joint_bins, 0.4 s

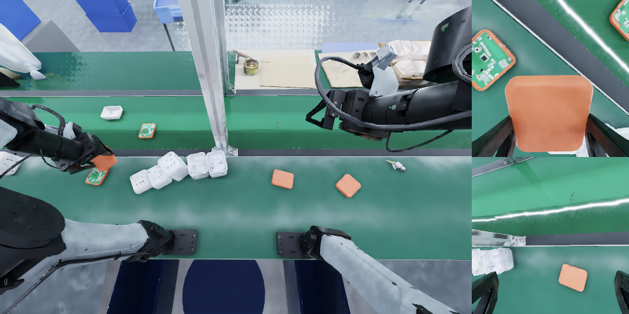R joints -8 70 83 -74 -21 1, 273 -208 279, 51 30 -81, 3 -94 -33, 98. L joints 45 94 73 -60 6 4, 245 450 115, 20 5 -98, 65 -76 10, 61. Camera 52 -1 554, 42 1 -91, 2 -100 -1

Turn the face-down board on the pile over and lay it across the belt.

137 117 101 153 103 156 255 109 89 103 137 146 135 123
